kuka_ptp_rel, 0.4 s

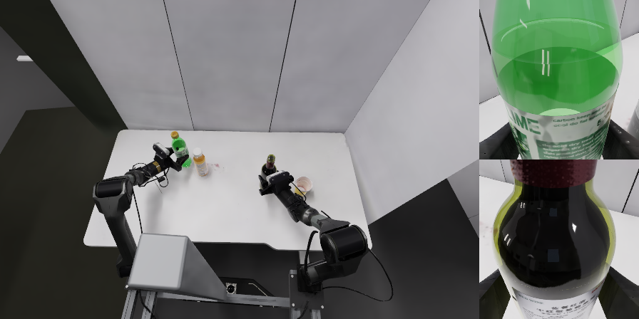R joints 19 91 -28 -14 -34 7, 362 -153 153, 81 43 -39, 47 -89 -1, 61. L joints 8 121 -59 63 -55 -29, 487 232 106, 73 -61 -31, -64 -77 0, 60. Camera -103 -50 1068, 50 1 -86, 3 -100 0

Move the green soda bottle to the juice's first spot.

R: PTP_REL {A1 1.72, A2 9.17, A3 -12.66, A4 5.29, A5 3.40, A6 -2.92}
R: GRIP(19.5)
L: PTP_REL {A1 0.13, A2 -0.16, A3 0.10, A4 -0.04, A5 0.16, A6 0.00}
L: GRIP(78.1)
